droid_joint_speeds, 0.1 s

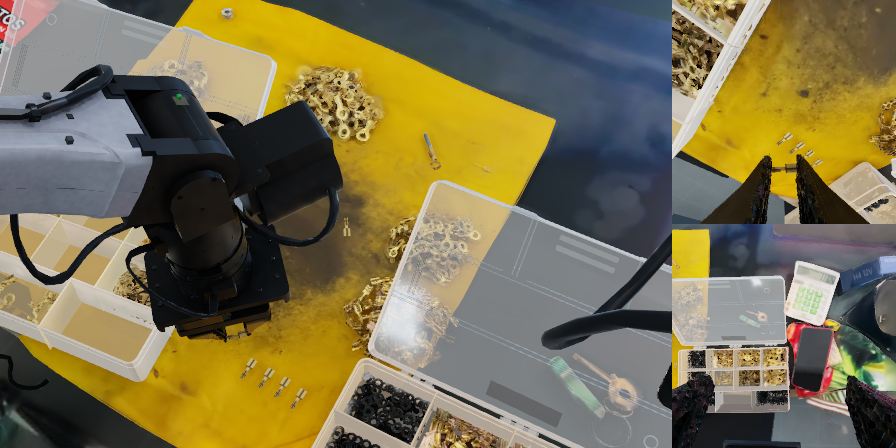R joints -14 78 99 -83 -7 -13, 281 -276 306, 47 1 -88, 1 -100 0, 94. L joints -30 94 63 -56 1 -75, 251 84 64, 3 -4 -100, 70 -71 5, 20. Camera 18 -161 739, 45 28 -85, 52 -86 -1

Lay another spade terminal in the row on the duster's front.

[0.00, 0.00, 0.00, 0.00, 0.00, 0.00, 0.00, -0.02, 0.09, -0.10, 0.17, -0.02, -1.15, 0.83]
